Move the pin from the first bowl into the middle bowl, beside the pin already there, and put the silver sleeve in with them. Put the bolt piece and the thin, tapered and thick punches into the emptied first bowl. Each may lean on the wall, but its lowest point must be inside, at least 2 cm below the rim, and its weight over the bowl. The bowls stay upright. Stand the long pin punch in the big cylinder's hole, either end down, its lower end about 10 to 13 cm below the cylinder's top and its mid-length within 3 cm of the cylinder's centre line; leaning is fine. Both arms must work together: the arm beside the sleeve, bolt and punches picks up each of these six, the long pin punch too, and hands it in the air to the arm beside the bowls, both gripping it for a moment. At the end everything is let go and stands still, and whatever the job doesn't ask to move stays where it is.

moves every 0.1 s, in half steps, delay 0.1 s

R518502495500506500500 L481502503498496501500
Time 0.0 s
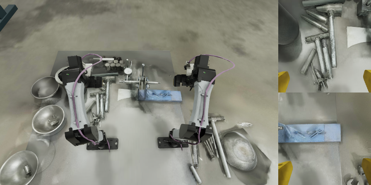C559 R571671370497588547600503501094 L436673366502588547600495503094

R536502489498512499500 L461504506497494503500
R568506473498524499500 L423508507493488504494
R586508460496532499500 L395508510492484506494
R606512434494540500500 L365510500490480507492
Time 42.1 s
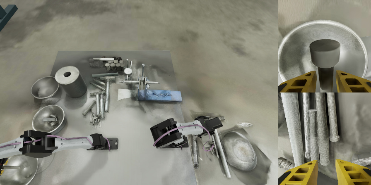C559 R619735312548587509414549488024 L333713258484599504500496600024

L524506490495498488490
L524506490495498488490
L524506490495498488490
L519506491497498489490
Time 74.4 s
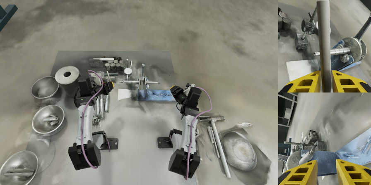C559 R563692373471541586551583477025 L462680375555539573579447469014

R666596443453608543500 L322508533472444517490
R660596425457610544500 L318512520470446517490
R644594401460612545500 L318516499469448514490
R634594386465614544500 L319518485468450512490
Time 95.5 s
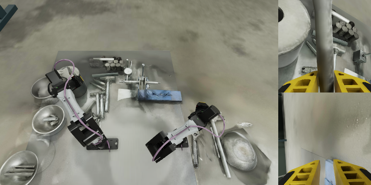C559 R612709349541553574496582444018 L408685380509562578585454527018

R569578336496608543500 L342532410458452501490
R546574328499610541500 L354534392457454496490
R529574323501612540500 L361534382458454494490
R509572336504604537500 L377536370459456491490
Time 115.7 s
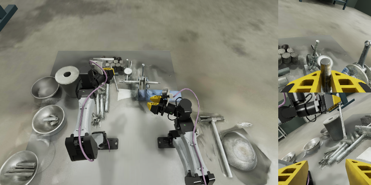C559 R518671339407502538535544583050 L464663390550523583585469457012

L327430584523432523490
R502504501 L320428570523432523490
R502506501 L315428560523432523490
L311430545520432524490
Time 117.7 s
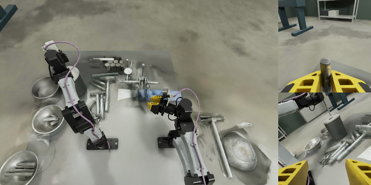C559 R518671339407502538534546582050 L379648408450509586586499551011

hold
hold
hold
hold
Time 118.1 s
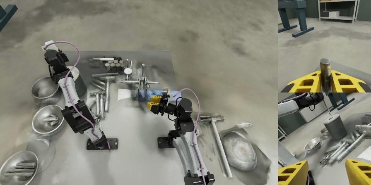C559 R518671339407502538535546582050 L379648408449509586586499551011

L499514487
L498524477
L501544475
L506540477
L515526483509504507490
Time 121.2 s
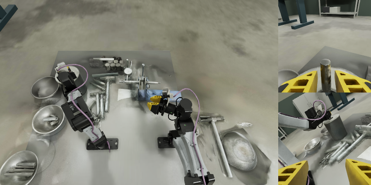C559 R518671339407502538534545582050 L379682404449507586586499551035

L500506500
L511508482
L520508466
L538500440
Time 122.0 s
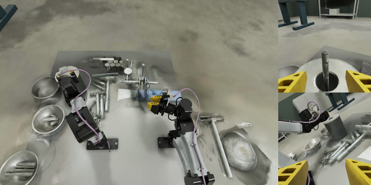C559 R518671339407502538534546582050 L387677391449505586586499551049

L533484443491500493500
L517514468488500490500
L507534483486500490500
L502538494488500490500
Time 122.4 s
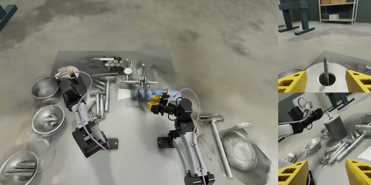C559 R518671339407502538534546582050 L392669383449502586586499551049

L502532494490500493500
L499522496493500494500
L499520496493500494500
L499516496495500496500
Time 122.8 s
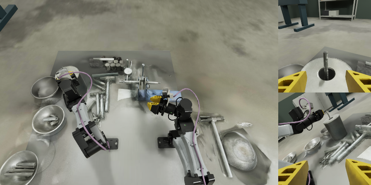C559 R518671339407502538534546582050 L392671383449506586586499551049

L501510496
L502502499
L501496498
L501492498
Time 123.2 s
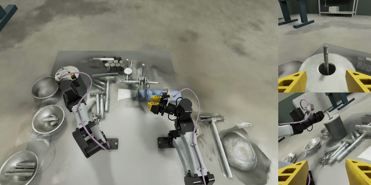C559 R518671339407502538534546582050 L392674383450510586586499551049

L501492498
L500494500
L500496500
hold
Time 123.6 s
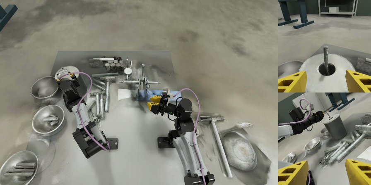C559 R518671339407502538534546582050 L392674382450509586586499551049

hold
hold
hold
hold
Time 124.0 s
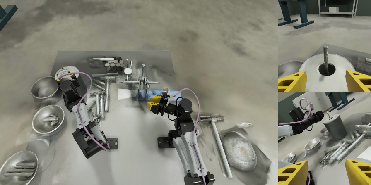C559 R518671339407502538534546582050 L392674382450509586586499551049

hold
hold
hold
hold
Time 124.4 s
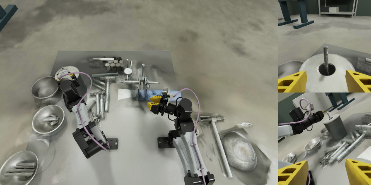C559 R518671339407502538534546582050 L392674382450509586586499551049

hold
hold
hold
hold
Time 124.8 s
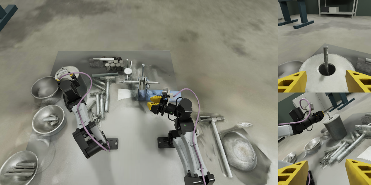C559 R518671339407502538534546582050 L392674382450509586586499551049

done
